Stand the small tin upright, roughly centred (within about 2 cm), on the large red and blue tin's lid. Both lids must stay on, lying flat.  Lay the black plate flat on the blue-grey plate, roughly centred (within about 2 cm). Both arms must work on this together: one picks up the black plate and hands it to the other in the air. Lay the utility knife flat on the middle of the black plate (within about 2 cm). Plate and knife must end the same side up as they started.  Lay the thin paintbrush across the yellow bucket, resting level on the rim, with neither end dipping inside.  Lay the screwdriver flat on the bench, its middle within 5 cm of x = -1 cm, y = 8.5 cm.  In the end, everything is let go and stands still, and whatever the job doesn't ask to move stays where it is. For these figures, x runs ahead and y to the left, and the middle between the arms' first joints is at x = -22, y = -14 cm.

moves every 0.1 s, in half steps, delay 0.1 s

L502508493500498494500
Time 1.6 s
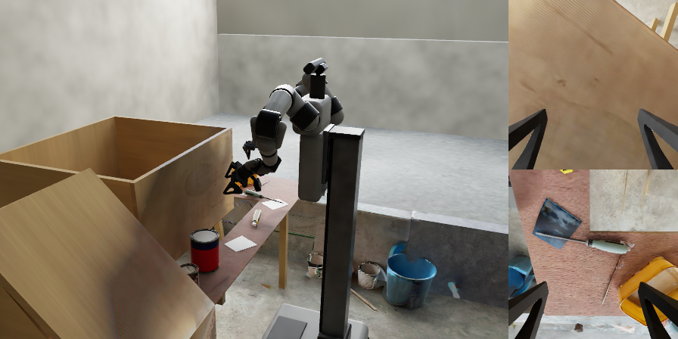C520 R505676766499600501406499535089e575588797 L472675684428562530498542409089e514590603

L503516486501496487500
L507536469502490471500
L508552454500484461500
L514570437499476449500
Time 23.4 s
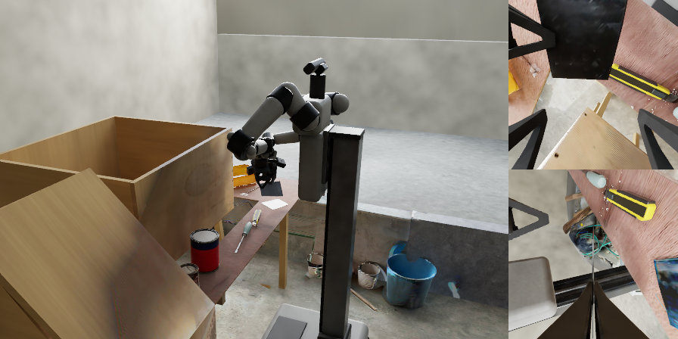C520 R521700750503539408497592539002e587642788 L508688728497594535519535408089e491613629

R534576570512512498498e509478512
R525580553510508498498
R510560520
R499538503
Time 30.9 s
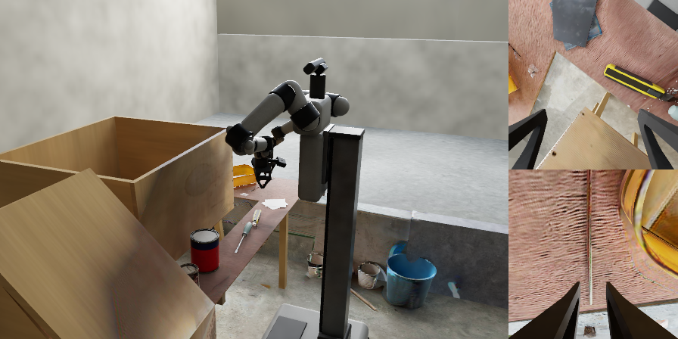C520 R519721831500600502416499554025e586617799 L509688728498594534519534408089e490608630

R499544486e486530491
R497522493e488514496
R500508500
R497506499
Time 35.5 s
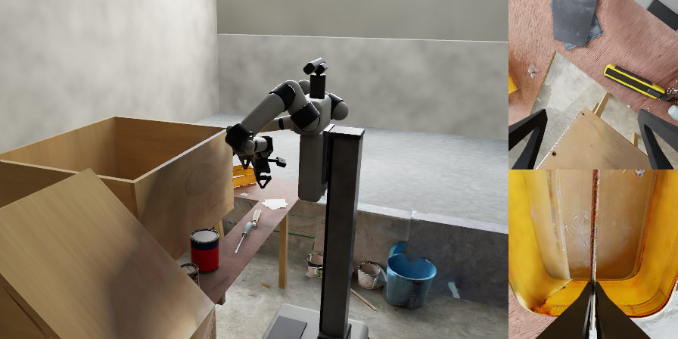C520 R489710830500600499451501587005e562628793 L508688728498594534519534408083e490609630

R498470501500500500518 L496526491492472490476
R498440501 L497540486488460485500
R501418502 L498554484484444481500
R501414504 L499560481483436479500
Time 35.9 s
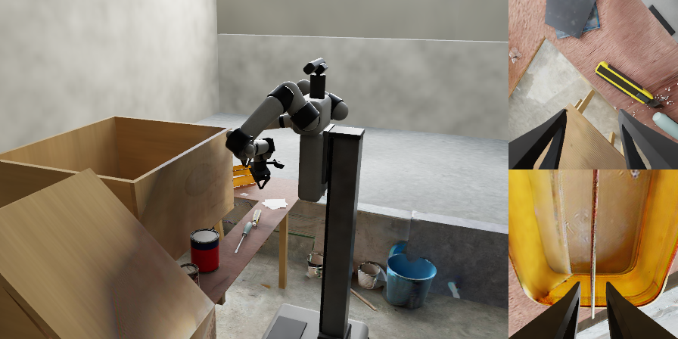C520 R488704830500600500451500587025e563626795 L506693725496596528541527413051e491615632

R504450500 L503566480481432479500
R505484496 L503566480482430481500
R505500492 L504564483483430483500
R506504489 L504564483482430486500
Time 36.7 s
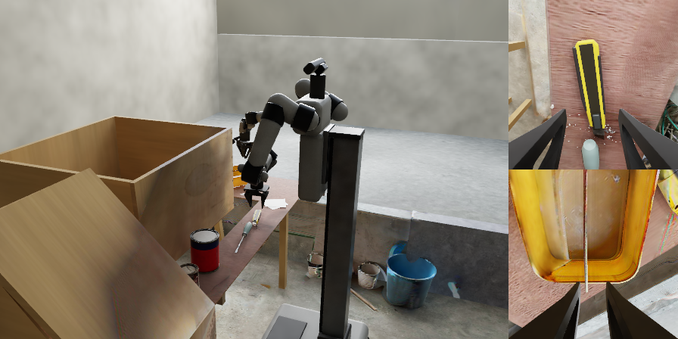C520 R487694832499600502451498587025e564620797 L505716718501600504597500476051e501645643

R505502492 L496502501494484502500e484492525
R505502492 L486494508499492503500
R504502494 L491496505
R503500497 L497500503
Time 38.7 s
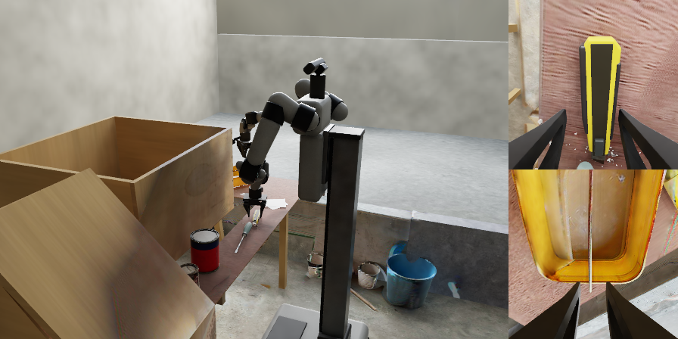C520 R488695831499600500451499587025e565620797 L503727717499600499599501485051e499645649

L504502505e496496506
L503502503e496496506
L503502501
L496498506
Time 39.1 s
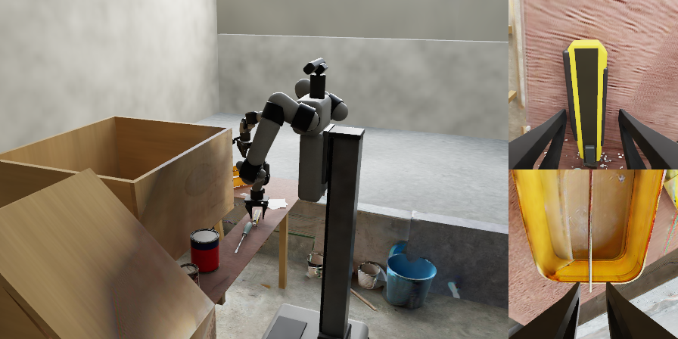C520 R488695831499600500451499587025e565620797 L505728717501600499599499485051e499645649

L497498503
hold
hold
L499500503501498502466
L499500503501498502466
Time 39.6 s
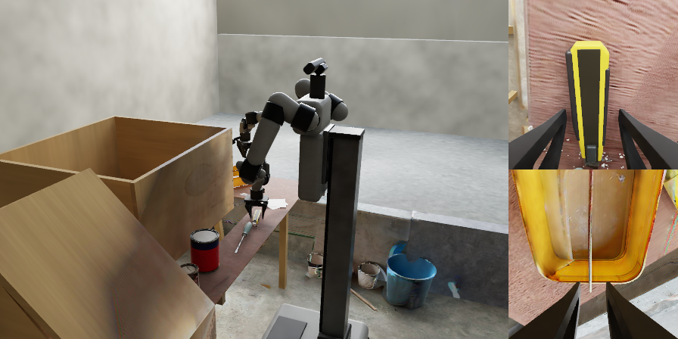C520 R488695831499600500451499587025e565620797 L504728717500600500599499485045e499645649

L503500501500500500479
L499498503500500500493
L501498502499500498493
L503500503501500497493
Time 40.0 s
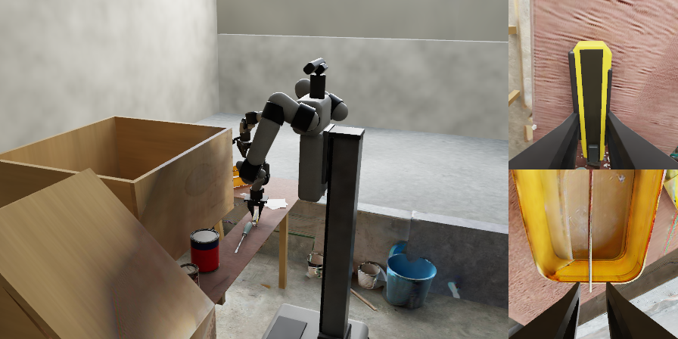C520 R488695831499600500451500587025e565620797 L504728718499600500599501485025e499645649

L503488501
L502478499
L509452512
L509436518498502501490
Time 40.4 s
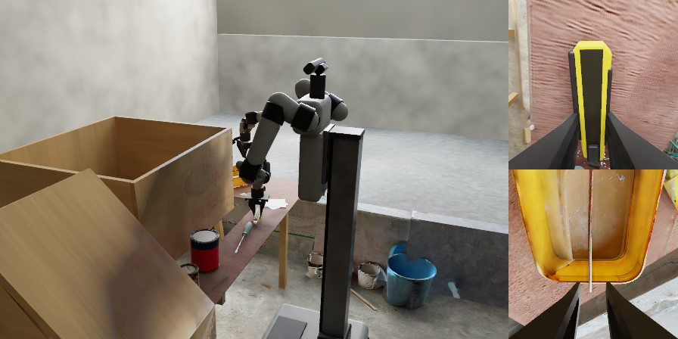C520 R488695831499600500451500587025e565620797 L506725718501600500599499484025e499645651

L530446559501510502490
L552468594500518500490
L561482622503522501490
L561490624503522501490
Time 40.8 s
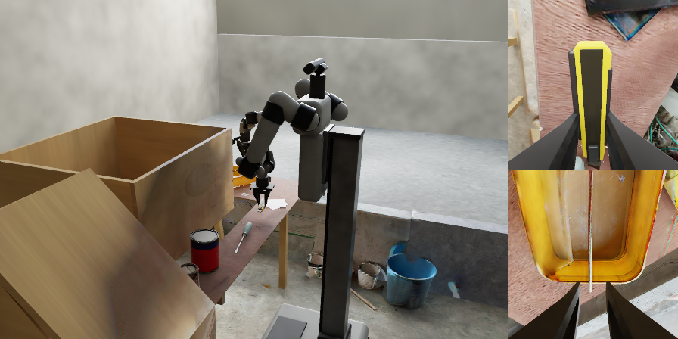C520 R488695831499600500451500587025e565620797 L512717730501600499597499477025e499644661

L561496622503520501490
L562496622502520499490
L549516603504516500490
L538534582504514500490
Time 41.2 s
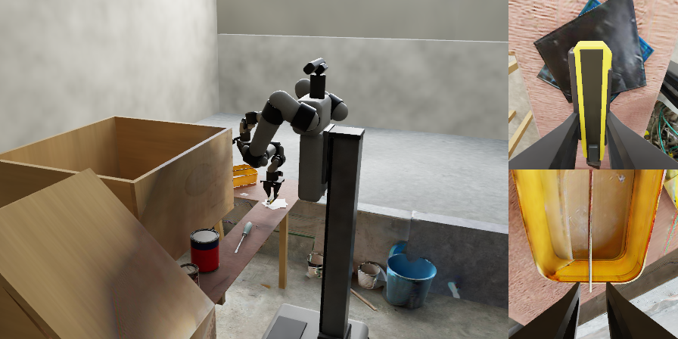C520 R488695831499600500451500587025e565620797 L524718752501600499593499464025e503642684

L520540541503506501490
L505534513
L506520504e504494509
L503512503e499488509
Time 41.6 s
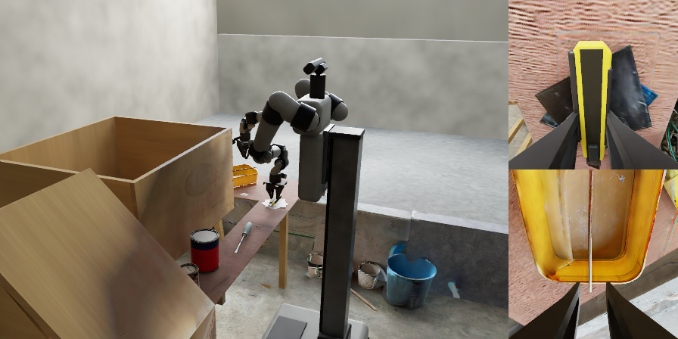C520 R488695831499600500451500587025e565620797 L526726759500600499592500461025e508639694

L504500505
hold
hold
hold
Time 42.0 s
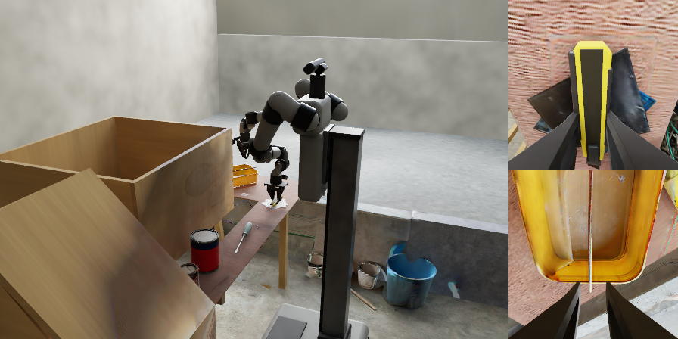C520 R488695831499600500451500587025e565620797 L527726759500600500592500461025e508638695

L502500499501500497540
L503500501501502497540
L497488499500500500540
L499474498498500501536
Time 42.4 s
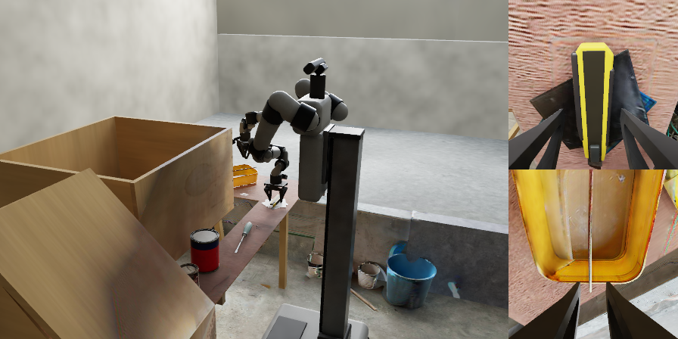C520 R488695831499600500451500587025e565620797 L527726759500600501592500460061e507638695

L496444491498500501523
L485424482498500501510
L465440437501504502500e443478436
L444464391499506503500
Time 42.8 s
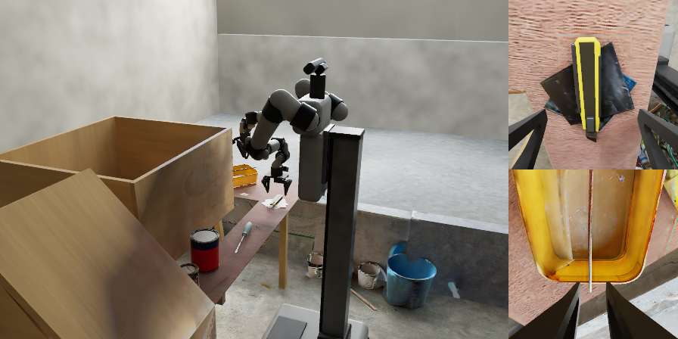C520 R488695831499600500451500587025e565620797 L528714758502600502591499459089e503636690

L423486358495506504500
L421490359495506504500
L432484363496508501500
L432480365498508501500
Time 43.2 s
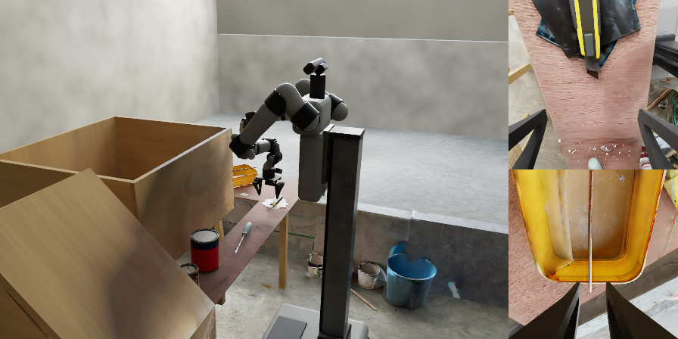C520 R488695831499600500451500587025e565620797 L517710733501600501588500453089e490626670

L427480368499506503500
L422478367498506505500
L426476370498506505500
L430476371499508503500
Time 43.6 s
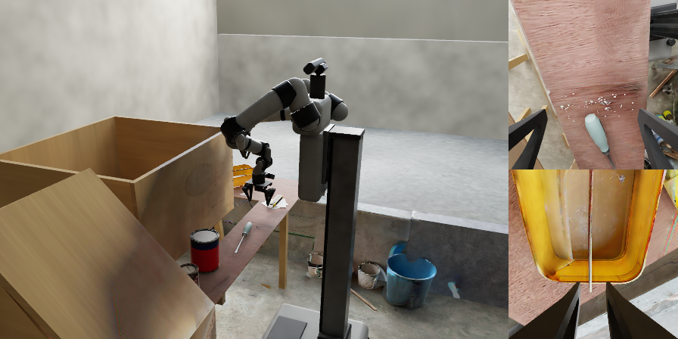C520 R488695831499600500451500587025e565620797 L506706708502600500585499447089e485605650

L428474371499508503500e539398397
L428472371500506504500e554410397
L432474370499506503500
L436476368499506503500
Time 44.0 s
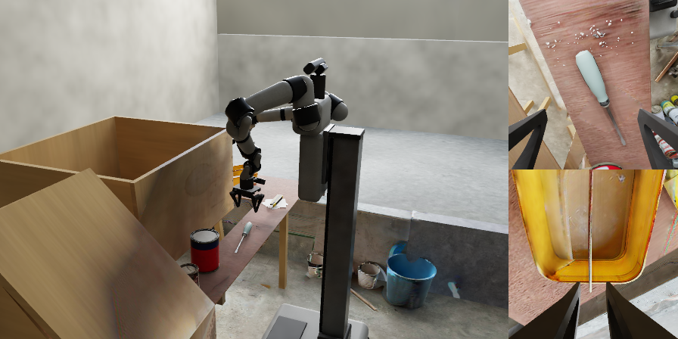C520 R488695831499600500451500587025e565620797 L494702683502600501581499442089e492586631

L428474371500506504500
L427474368498506505500e583460420
L435474366497508503500e582476423
L437476366499506503500
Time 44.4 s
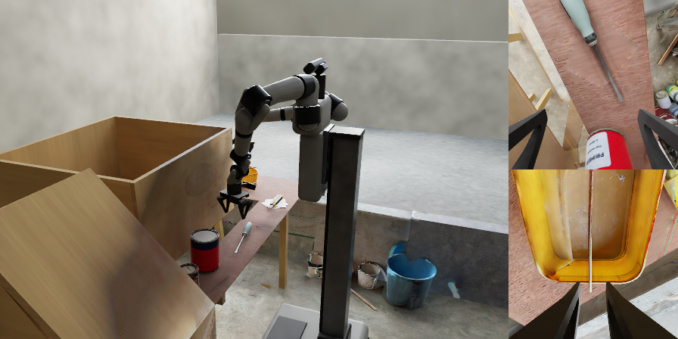C520 R488695831499600500451500587025e565620797 L481697658500600501576500436089e506574617

L444480361498504501500
L442478364498506501500
L439476367498508501500e528502474
L438476369496508501500e514510480
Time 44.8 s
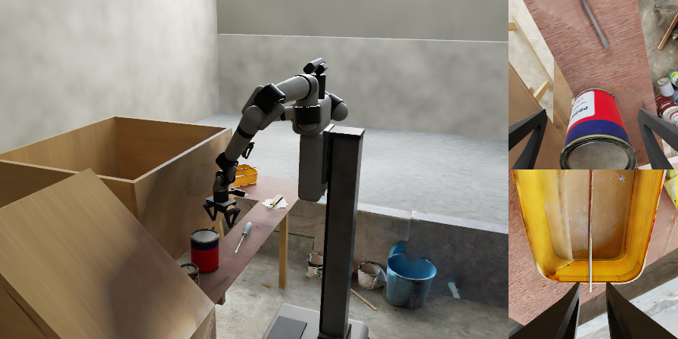C520 R488695831499600500451500587025e565620797 L470693632501600501573500432089e515572610

L446482367496506501500
L463492360497508497500
L450486367499508498500
L442482372498508501500
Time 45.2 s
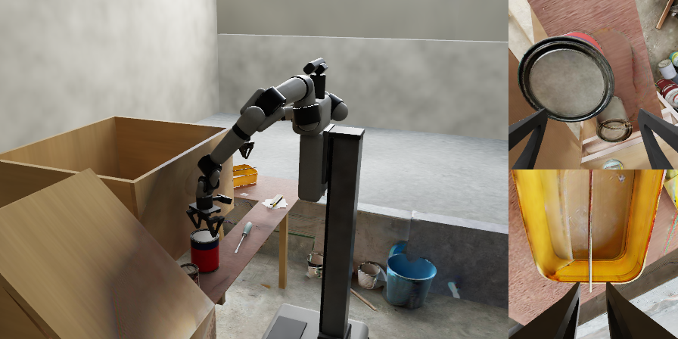C520 R488695831499600500451500587025e565620797 L459689605500600500569500428089e514575609

L447510386499512498500
L456536388499514496500
L481574434499512496500
L504602483500508494500
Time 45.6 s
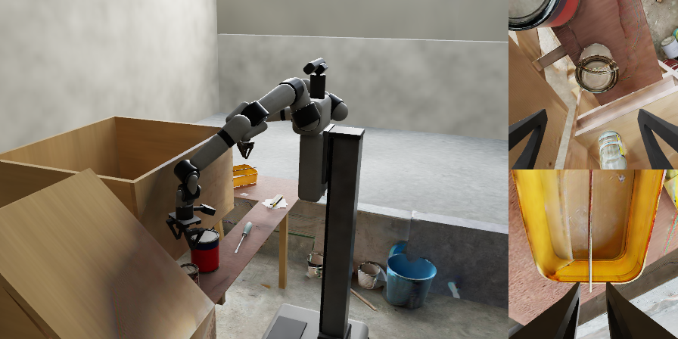C520 R488695831499600500451500587025e565620797 L446688580497600499564501424089e501588614

L511590511502508493500
L505558513e484548513
L506524500e499516498
L505506490
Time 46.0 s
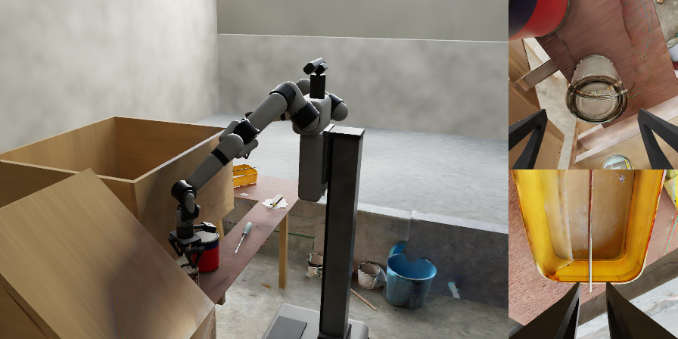C520 R488695831499600500451500587025e565620797 L447703583501600501561501421089e495602619

L506500487
L502500493
L500500496
L500500496
hold
L500500496
L500500496
hold
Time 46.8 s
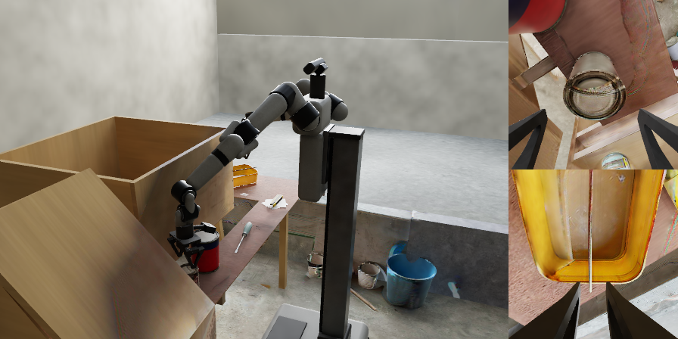C520 R488695831499600500451500587025e565620797 L447703581500600501561500421089e495603619

hold
hold
L502510499
L503518501
L508542503
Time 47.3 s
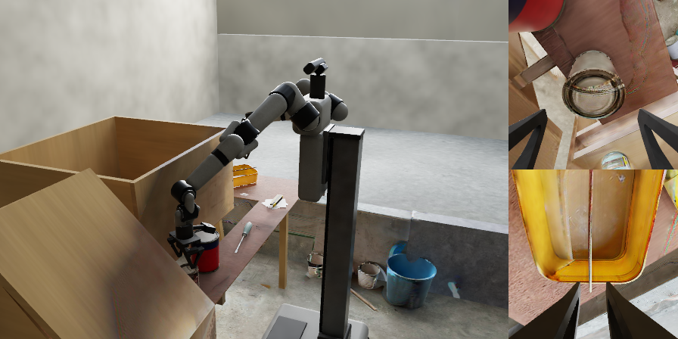C520 R488695831499600500451500587025e565620797 L447703581501600500561500421089e494603619

L507558502
L507568508
L510568509
L513548501
